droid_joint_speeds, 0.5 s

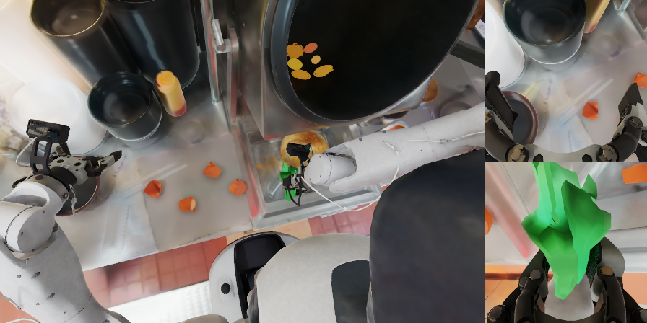R joints -152 61 135 -124 105 39 -17, 281 -77 68, 7 19 -98, -25 -95 -20, 41. L joints 82 -44 -122 -105 21 -27 -72, 456 444 271, 75 -32 -58, -37 -93 3, 121. Camera 180 163 870, 26 -12 -96, -22 -97 6

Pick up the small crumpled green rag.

[0.08, 0.13, -0.03, 0.02, 0.12, -0.05, 0.00, 0.70, 0.00, 0.00, 0.00, 0.00, 0.00, 0.00, 0.00, 0.00]
